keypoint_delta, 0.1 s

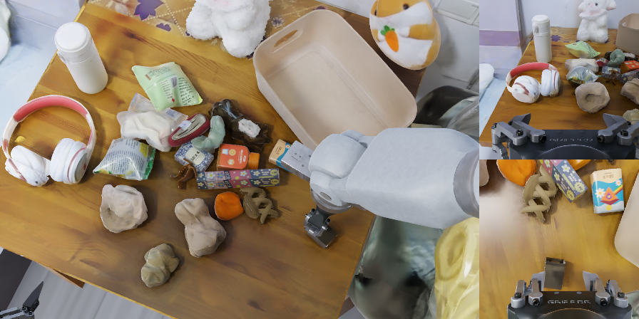R 153 1093 295, 4 100 4, 59 -6 81, 55. L -355 968 173, 24 58 78, 96 0 -29, 102. Camera 1156, 0 94 35, 100 0 0

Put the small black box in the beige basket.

R502500495496498503495501493
